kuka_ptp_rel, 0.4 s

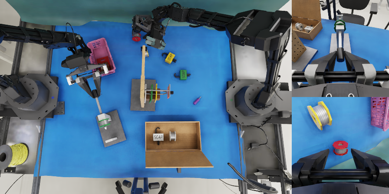R joints -38 34 -3 38 37 -155, 296 19 41, -2 55 -84, -1 84 55, 56. L joints 41 10 45 -63 80 147, 2 180 113, -88 -32 -34, -34 94 0, 18. Camera -132 -15 771, 19 0 -98, 2 -100 1

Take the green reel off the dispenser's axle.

R: PTP_REL {A1 3.70, A2 -6.14, A3 -4.76, A4 -4.10, A5 7.08, A6 7.48}
L: GRIP(14.3)
